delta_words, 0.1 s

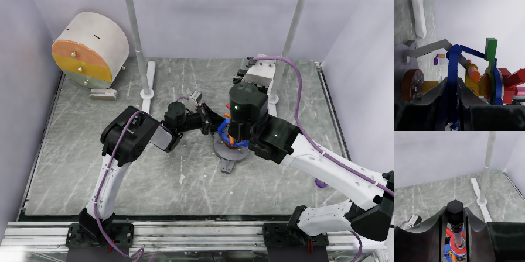R 160 573 492, 24 6 97, 97 0 -24, 22. L 135 846 532, 96 1 28, 1 -100 1, 12. Camera 954, 3 86 51, 100 -4 0

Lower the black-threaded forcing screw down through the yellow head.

R right 4 up 6 near 2 tipaway 3 tipleft 1 close 22 L right 0 close 12
